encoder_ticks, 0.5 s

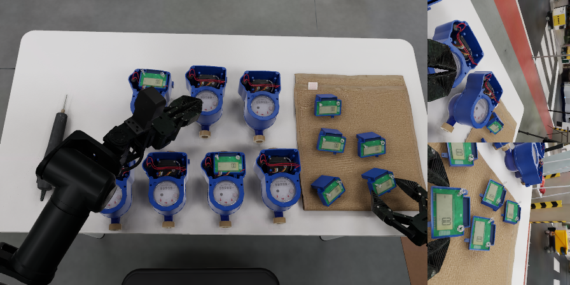R joints 30 -37 -21 -83 -30 -6 46, 356 -456 47, 79 42 -44, 44 -89 -6, 71. L joints -12 25 -25 -115 19 45 -16, 524 19 152, 63 -63 -45, -71 -71 0, 0. Camera 146 1 958, 33 -2 -94, 1 -100 3
2395,1631,1811,1100,1704,1979,2568,71,1906,2328,1766,744,2264,2564,1863,0

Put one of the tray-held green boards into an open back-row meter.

2518,1575,1672,619,1553,2418,2284,60,1906,2328,1766,744,2264,2564,1863,0
